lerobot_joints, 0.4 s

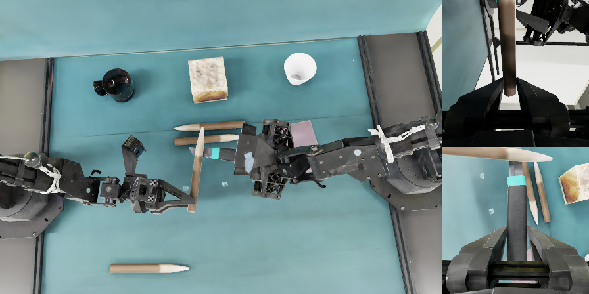R joints 8 -6 32 -32 40 37, 21 -73 165, 29 50 -82, 95 -22 21, 26. L joints -8 5 60 0 -63 -90, -61 56 168, -14 -99 -5, 0 -5 100, 15. Camera -184 -9 965, 28 -1 -96, -7 -100 -1
{"right_j1.pos": 7.6, "right_j2.pos": -6.4, "right_j3.pos": 31.8, "right_j4.pos": -32.4, "right_j5.pos": 40.3, "right_j6.pos": 37.2, "right_grip.pos": 40, "left_j1.pos": -8.2, "left_j2.pos": 5.1, "left_j3.pos": 60.4, "left_j4.pos": 0.2, "left_j5.pos": -62.9, "left_j6.pos": -90.4, "left_grip.pos": 24}

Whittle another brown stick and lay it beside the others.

{"right_j1.pos": -0.1, "right_j2.pos": -6.4, "right_j3.pos": 31.6, "right_j4.pos": -34.3, "right_j5.pos": 38.1, "right_j6.pos": 34.5, "right_grip.pos": 0, "left_j1.pos": -8.2, "left_j2.pos": 5.1, "left_j3.pos": 60.4, "left_j4.pos": 0.2, "left_j5.pos": -62.9, "left_j6.pos": -90.3, "left_grip.pos": 1}
